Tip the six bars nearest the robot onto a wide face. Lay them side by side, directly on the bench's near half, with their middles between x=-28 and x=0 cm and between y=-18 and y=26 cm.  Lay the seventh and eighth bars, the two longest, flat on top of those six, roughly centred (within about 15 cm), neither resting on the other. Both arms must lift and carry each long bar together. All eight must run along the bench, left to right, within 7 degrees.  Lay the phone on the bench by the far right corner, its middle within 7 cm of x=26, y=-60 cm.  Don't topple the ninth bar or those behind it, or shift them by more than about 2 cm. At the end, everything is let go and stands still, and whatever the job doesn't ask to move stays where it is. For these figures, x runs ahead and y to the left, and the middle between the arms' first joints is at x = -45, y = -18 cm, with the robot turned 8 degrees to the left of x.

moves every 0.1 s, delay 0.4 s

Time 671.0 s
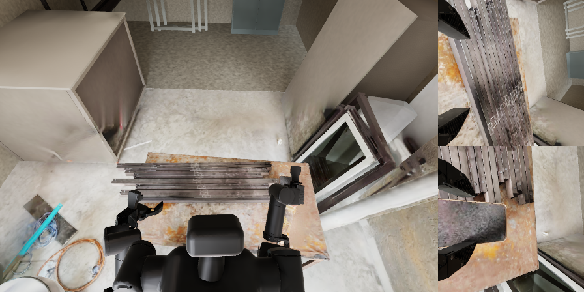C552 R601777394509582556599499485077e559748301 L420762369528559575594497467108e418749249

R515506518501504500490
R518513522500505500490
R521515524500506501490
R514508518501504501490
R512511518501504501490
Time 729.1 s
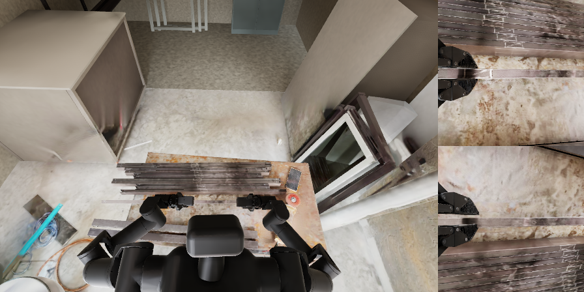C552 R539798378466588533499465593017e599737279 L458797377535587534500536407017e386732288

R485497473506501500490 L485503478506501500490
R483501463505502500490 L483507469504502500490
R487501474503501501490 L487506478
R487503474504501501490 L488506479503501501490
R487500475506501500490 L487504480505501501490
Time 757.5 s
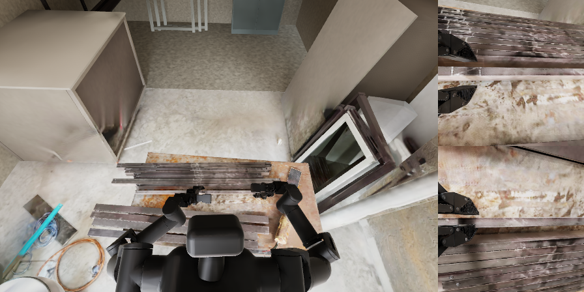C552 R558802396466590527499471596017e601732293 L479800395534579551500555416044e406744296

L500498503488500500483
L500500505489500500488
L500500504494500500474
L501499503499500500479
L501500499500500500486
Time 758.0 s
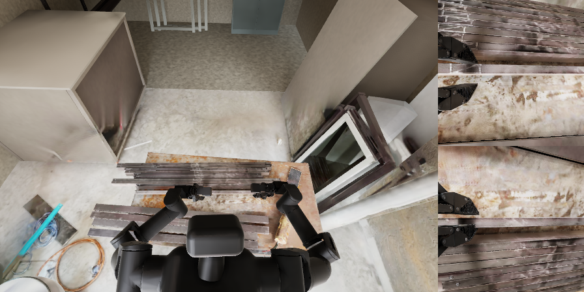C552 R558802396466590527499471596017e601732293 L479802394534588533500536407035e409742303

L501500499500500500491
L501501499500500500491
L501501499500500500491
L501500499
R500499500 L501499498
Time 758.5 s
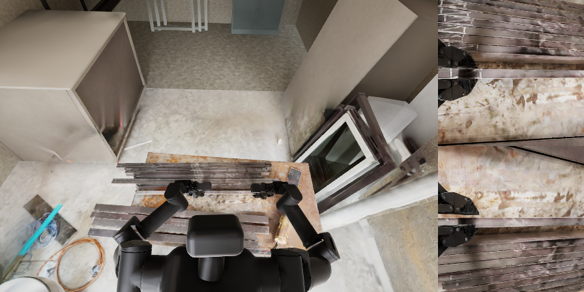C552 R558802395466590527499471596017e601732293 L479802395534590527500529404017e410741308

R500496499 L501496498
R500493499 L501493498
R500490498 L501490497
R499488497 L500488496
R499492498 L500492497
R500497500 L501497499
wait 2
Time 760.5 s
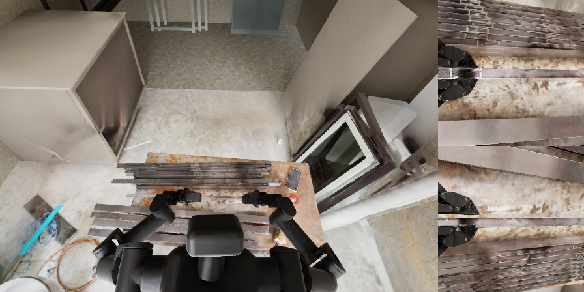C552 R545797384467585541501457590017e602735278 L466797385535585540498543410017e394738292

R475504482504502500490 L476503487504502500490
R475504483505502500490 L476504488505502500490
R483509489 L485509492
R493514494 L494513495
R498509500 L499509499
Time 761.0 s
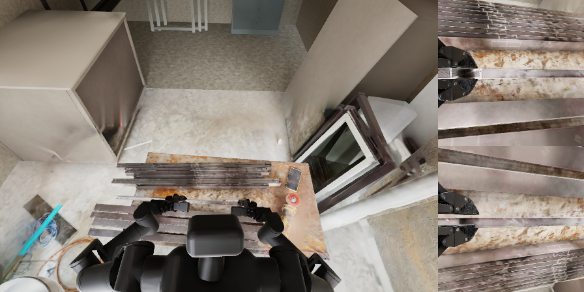C552 R532798375469581550505449586017e598739270 L453798379537581546495551414017e383730280

R499506499 L499506499
R499502500500500500514 L500502500500500500514
R500500500500500500507 L500500500500500500507
R500498499 L499498499
R500497497 L498498497
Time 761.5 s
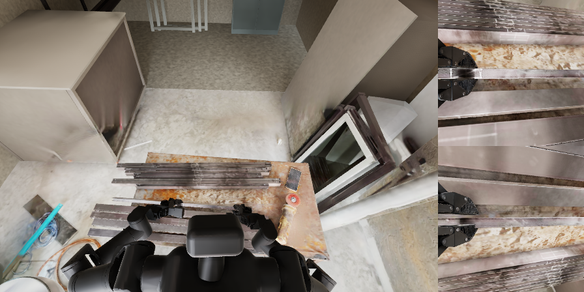C552 R527802371470579553506446584017e595742266 L447802376538579548494554416017e379726276

R504489487 L493489488
R507480479 L489481480
R505486485 L492487486
R502496495 L497496494
hold
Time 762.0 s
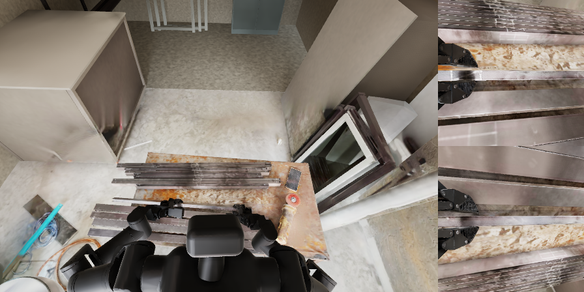C552 R527802370470579553506446584024e595742266 L447802376538579548493554416024e379726276

hold
hold
hold
hold
hold
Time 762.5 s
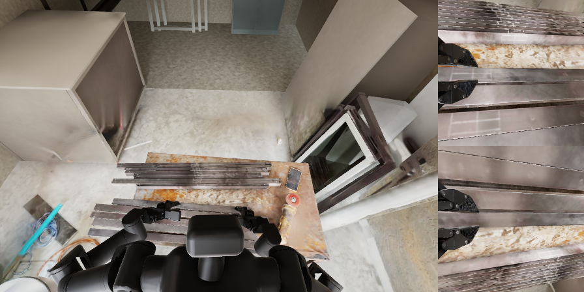C552 R529797365470579553506446584024e598738262 L445797371538579548494554416024e375720273

R508493508500499500500 L510496510
R516486517 L521492520500499500500
R515487517 L519492517
R516490518502499500505 L519493518502499499500
R519492520501498500505 L522496522
R525490526 L527495524501499499500
R524493526502499500507 L527495526
R525496527502498500506 L528497526501498500500
R527498526 L527497525
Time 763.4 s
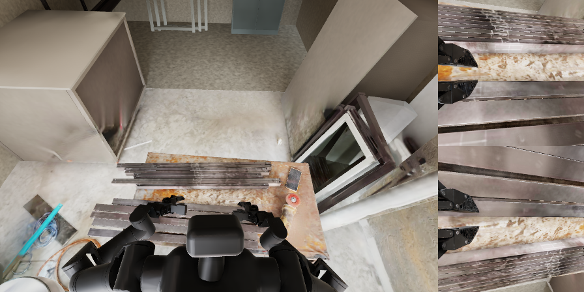C552 R535793371468579552504446584026e602736265 L452794379536579550495555416024e381727278

R525497527501499499507 L528498524
R522497525501498499506 L524498523501499500500
R521497522501499499505 L521498520
R516498516 L517500515
R512499513501500500505 L513500513500499500500
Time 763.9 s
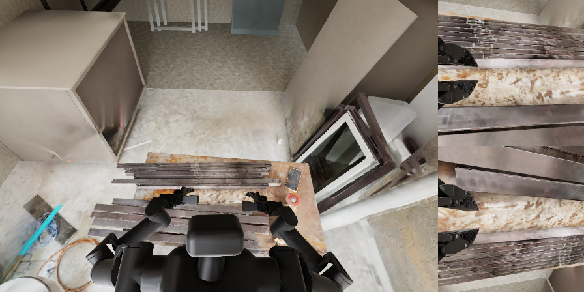C552 R546791383467578553502444583034e606732271 L465793391535578551498556417024e393737289

R510499511501499500505 L511499510
R509498510 L511499508
R507498508 L508500507
R505499506 L506500506
R504500505 L505500505500500501500
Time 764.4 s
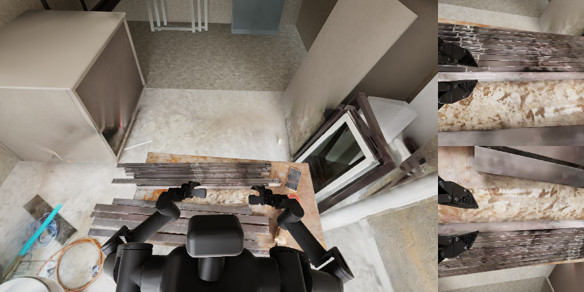C552 R554790392466578553500443582041e607731276 L474792400535577553500557418024e402741297

R504499505 L506500504
R504499505 L507500504500500500500
R504499505 L506500504
R502500503 L504500503
L502500501
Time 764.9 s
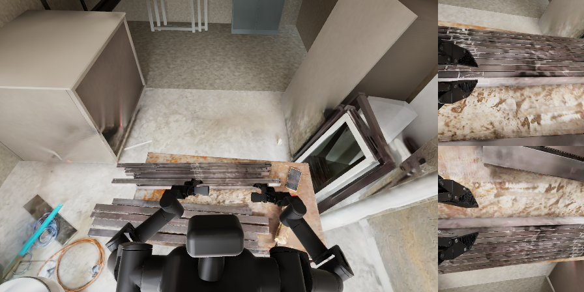C552 R557790395466577554500443582043e607730278 L477792403534578553500557418024e405742300

hold
hold
hold
R499507504 L501508500
R500513507 L500516499
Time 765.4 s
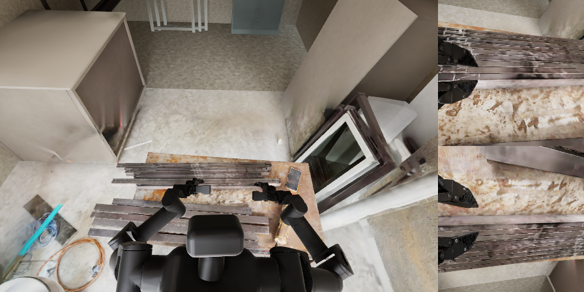C552 R558790397466577554500443582043e607730279 L478792404534577553500557418024e407742302

R500515508 L501519498
R500515507 L501518496
R500509504 L502514495
R500503502 L501512493
L502509493
L501509492
L501509488
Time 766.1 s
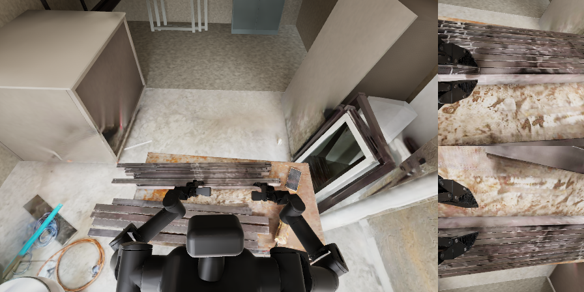C552 R558796399466577553500443582043e605732282 L478798404534577554500557418024e408743301

L501509485
L500509484
L499509485
L499509486
L499509489
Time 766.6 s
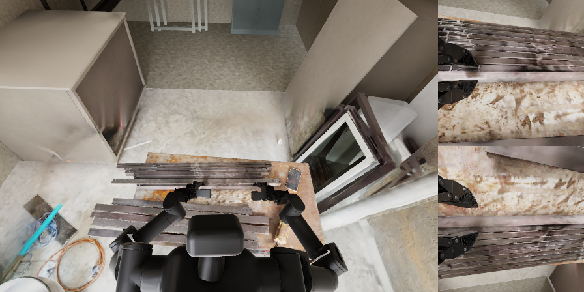C552 R558796400466577553500443582043e604732282 L479799403534576555500559419024e407744299

L499508489
L499508487
L500508487
L500508490
L500508492
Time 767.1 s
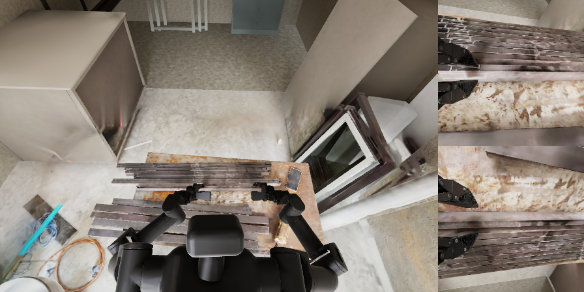C552 R558796400466577554500443582043e604732282 L479799400534576555500559419024e406744297

L500508493
L500508493
L500507493
L500507493
L500508493
L500508494
L500507494
L499507494
L499508494
L500508494
L500507494
L500507494
R500508501498499500500 L500508493
R500516503496499500500 L500508492
R500515501492500500500 L500507491
R500508498489500500500 L499507491
R500502498487500501490 L499508493
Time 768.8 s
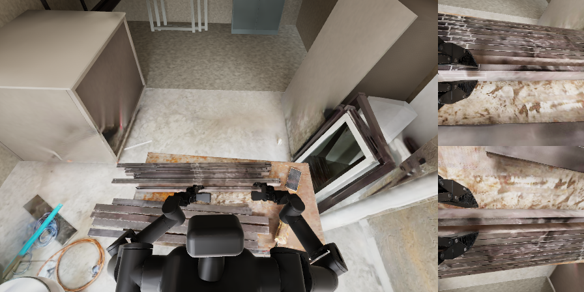C552 R558796400466578553499443582044e604732283 L479799398534576555500558419024e406744295

R501501499486501501490 L499508494
R500500502488501500484 L500500495498500500515
R500501504489500500489 L500493496498500500515
R499501503494500500474 L501497508498500500518
R500499503499500500479 L501501519498500500511
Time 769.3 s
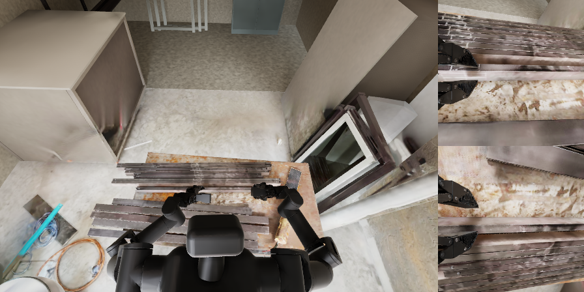C552 R558802398465586537499460592039e601733290 L479799397534576555500558419024e406744295

R500500499500500500485 L500502517498500500506
R500502498499500500489 L500500508495500500500
R500502498499500500489 L501502501491500500500
R500502498499500500489 L501499501489499500489
R500502498 L500498501487500500489
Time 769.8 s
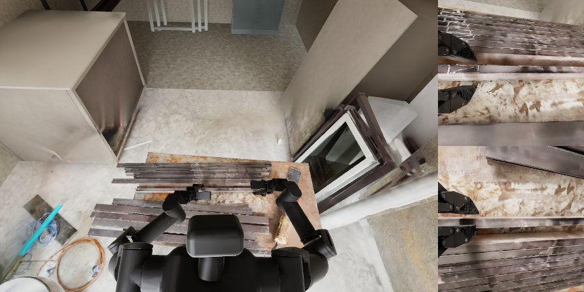C552 R558802400466590528499470596019e599732297 L479801398534579551500554416043e407744298

R500502498 L501497505488500500483
R500502498 L500499506490500500488
R500502498 L501499505495500500474
R500502499 L501499503499500500478
R501502499 L501499501500500500485
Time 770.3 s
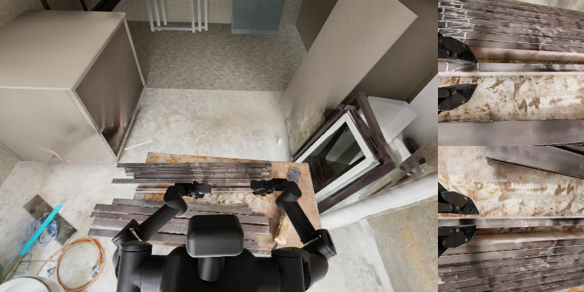C552 R558802400466590527499471596019e599732297 L478803397534588533500535406035e410742305

R501501499500500500491 L501500500500500500491
R500501499500500500491 L501500500500500500491
R500501499500500500491 L501500500500500500491
R501500499 L501499499
L501499499
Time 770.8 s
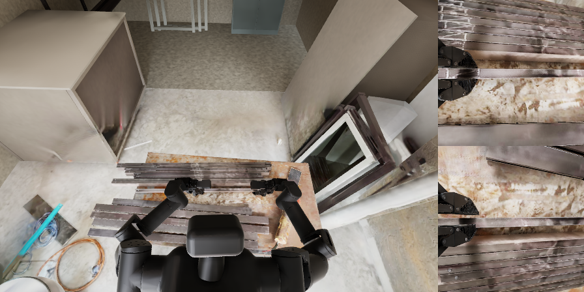C552 R558802399466590527499471596017e599732297 L478802399534590528501529404017e412740310

R500496498 L501495499
R500493498 L501492498
R500489498 L502489498
R501487498 L502487498
R501491499 L502490500
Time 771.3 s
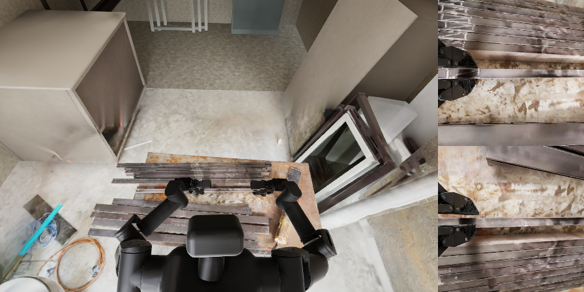C552 R558802399466590527499471596017e599732297 L478802399533590528501529404017e412740310

R500495501 L501494501
R500496502 L501496502
R500496502 L501496502
R500496502 L501496502
R500496502 L502496502
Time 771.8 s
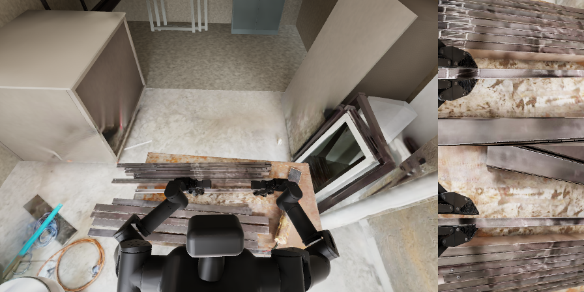C552 R558799397466590526499472596017e600731295 L478799397533590527501528404017e411740309

R501496502 L502496502
R501496502 L502496502
R500497502 L501497503
R500497502 L501497503
R500497502 L501497502
R500497502 L501497502
R500497502 L501497502
R500497502 L501497502
R500498502 L501497502
R500499502 L501498502
L501498502
L501499501
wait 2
R492498494504500500490 L493497495503501499490
R485496488507500500490 L486495488507501499490
R476499481507501500490 L477498483507501500490
R471501479507502500490 L472501484507502500490
R471501481507502500490 L472502487507503500490
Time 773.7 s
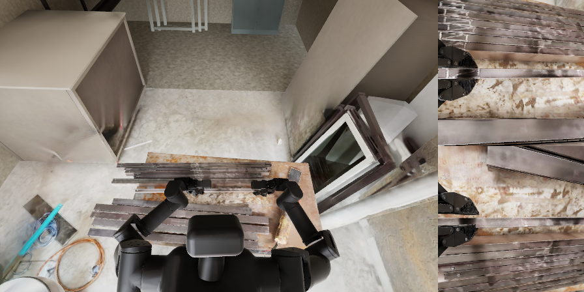C552 R558798398466590528499470595017e600732294 L478798397534590529501530405017e409740308

R469503481507502500490 L470503488506503499490
R467504481507503500490 L468503489506503500490
R467504481506503500490 L468504489506503500490
R468505482506503500490 L469505490506503500490
R468506482506502500490 L470506490506503500490
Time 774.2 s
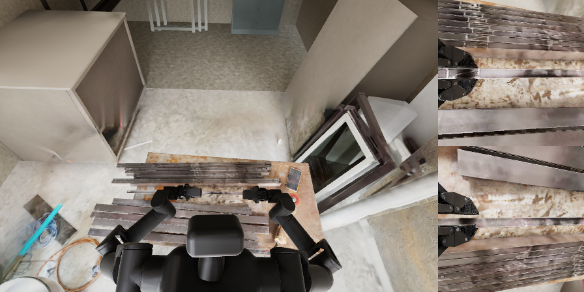C552 R546797390467585541501457590017e600736283 L466797392535585540498544410017e397738296

R479505487504501500490 L480505492503501500490
R490509492 L491510495
R495512498 L496513499
R496511498 L497513498
R498508497 L498509498
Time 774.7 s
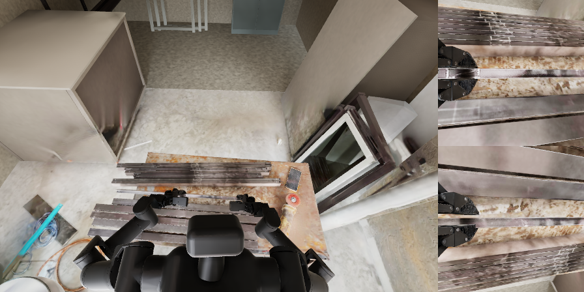C552 R532798384470579553505446584017e595741275 L452797389538579548494554416017e385731285

R499503498500500500514 L499504499500500500514
R499501498499500501507 L499502499500500500507
R499499497 L498500498
R500498495 L497499496
R504490485 L492490487
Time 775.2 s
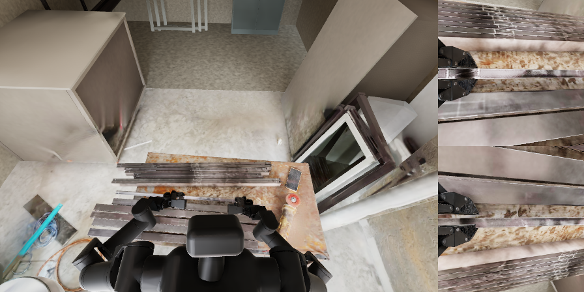C552 R530802382470579554506445584018e593743274 L450802388538579548494554416018e384731283

R508483476 L487482480
R505489483 L490488486
R502498492 L495498495
R501502497 L497502499
R501502498 L497501501
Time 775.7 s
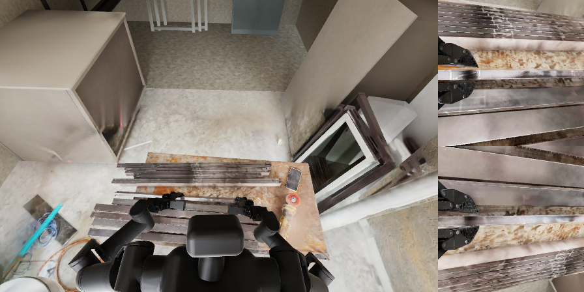C552 R530799379469579553506446584024e594742272 L449799384539579548494554416024e382729281

R501502498 L497501501
R501502498 L497501500
R501502498 L497501500
R501501498 L497501501
L498501501
L498501501
L498501501
L497501501
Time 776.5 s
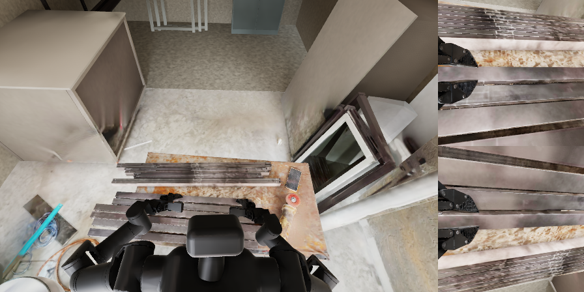C552 R531797376469579553506446584024e597740269 L447797381539579548494554416024e380726279

L497501501
L498501500
L498501500
R507492509501499499500 L506496511
R514483518 L514490522500498501500
R521482528502498500507 L521489529502497500500
R523487530502498500507 L523492530502497499500
R523491527502499499506 L518497525
R520494526502498500510 L517497525501498500500
R519497525501498500508 L515499524
R520497524501499499506 L516499520501498500500
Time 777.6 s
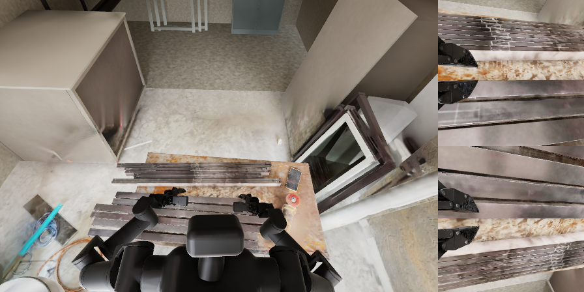C552 R536792382468579553504445584027e599738273 L453794390537578550496555417024e385731285

R514497518 L511499517
R512498514501499500506 L510500513
R509499512501499501506 L506500511
R508498511 L505500509500499500500
R506498509 L504501507
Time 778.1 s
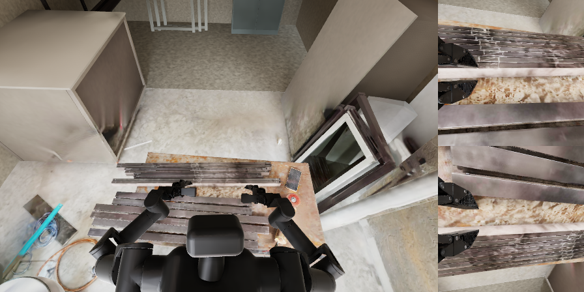C552 R545790394467578553501444583038e602735279 L461792401535577553498557418024e394737294

R505498507 L503502506500499501500
R504499506 L502501505
R504499506 L503501504
R504499506500499500500 L502501505
R503499505 L502501505500499500500
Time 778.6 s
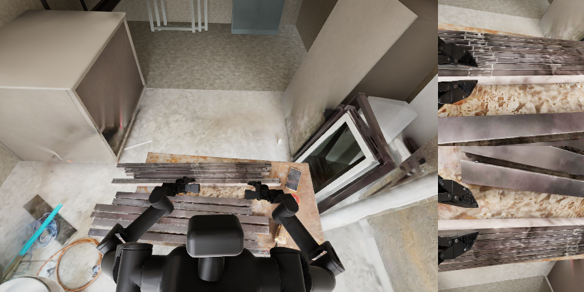C552 R549790399466577553500443582043e602734282 L465792406535577553499557418024e399738299

R502499503 L501501502
hold
hold
hold
hold
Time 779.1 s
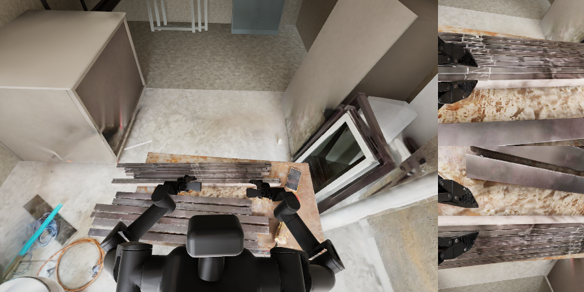C552 R551790401466577553499443582043e603733284 L466792408534577554500557418024e401739301

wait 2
R500507504 L500509499
R500513507 L500517499
R500516508 L501519497
R499515508 L501516497
R499509505 L501513496
R499502502 L501511494
L501508494
L501509492
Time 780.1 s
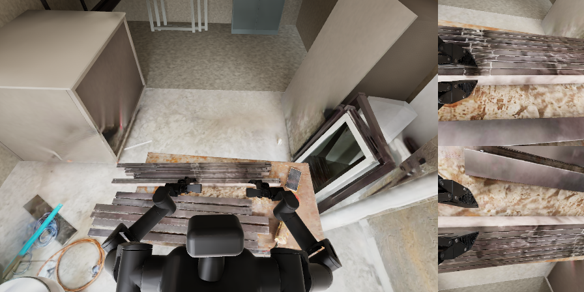C552 R551795403465577553499443582043e601734286 L466797409534577554500558418024e402740300

L501509489
L500509485
L500509484
L499509485
L499509486
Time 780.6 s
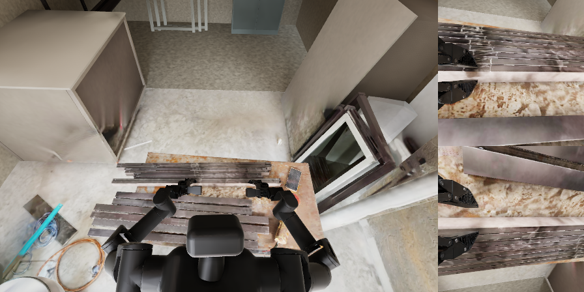C552 R551796404465577553499443583043e600735287 L466799408534576556500559419024e402741299

L498509489497500500500
L498508489497500500500
L498508488497500500500
L499508487
L499508490
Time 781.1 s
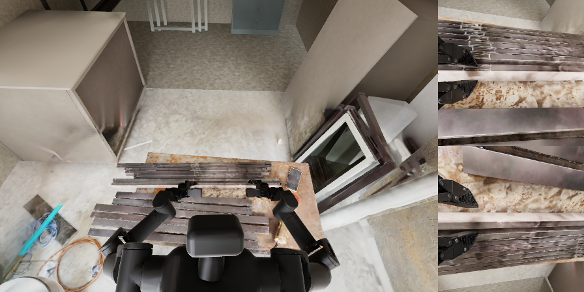C552 R551796404465577553499443582043e600735287 L467799404534576556500559420024e401741296

L499508492
L498508493
L498508493
L498508494
L499508494
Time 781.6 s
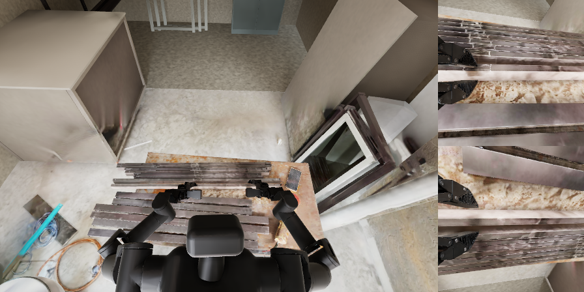C552 R551796404465577553499443582043e600735287 L467799402535576556500559419024e400741295

L499508494
L498508494
L498508494
L499508494
L499508494
L498508494
L498508494
R500508502498500500500 L499508493
R500517504496500500500 L499508491
R500516500492500500500 L498508490
R500510496489500500500 L498508490
R500503498487500500490 L498508492
R500502498486500500490 L499508493
R500501502488500500484 L499501495497499501515
R501503503489500500489 L499493497497500501515
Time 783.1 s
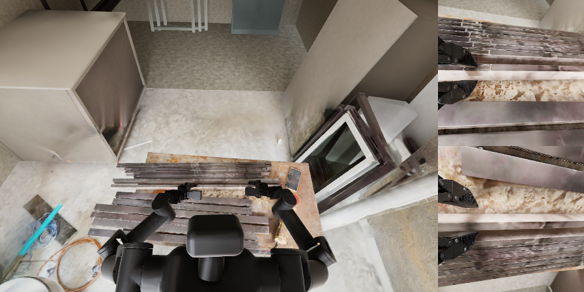C552 R551801404465582546499450587043e597736291 L467799401535576555500559419024e399741294

R500502502493500500475 L501497509497500500517
R500500502498501500479 L501501519498500500510
R500501500499500500485 L501504515498500500506
R500503498499500500490 L501504505494500500500
R500503498499500500491 L501505498489500500500
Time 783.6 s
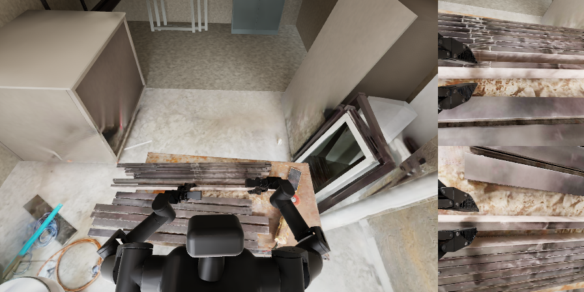C552 R551802404466590528499470595026e594734300 L466799400534578553500556417037e399741295

R500503498499500500491 L500501499487500499489
R500503498 L500499499486500499489
R500503498 L499499503488500500483
R500503498 L501500505489500500488
R500503498 L501500504494500500474
